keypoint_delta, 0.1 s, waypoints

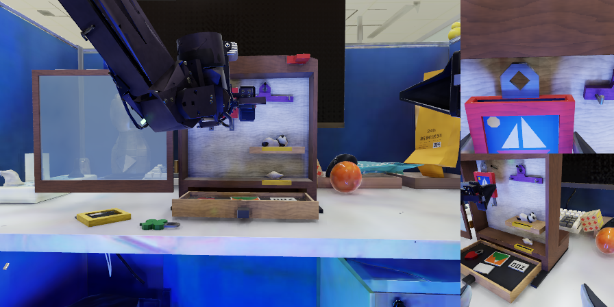R 244 -55 366, -47 -1 88, 88 0 47, 75. L -18 -80 587, 8 -13 99, 100 0 -8, 65. Camera 124, 0 3 100, 100 0 0

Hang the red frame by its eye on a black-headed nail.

R501499500494502497502502503 L503500507457499503537499496
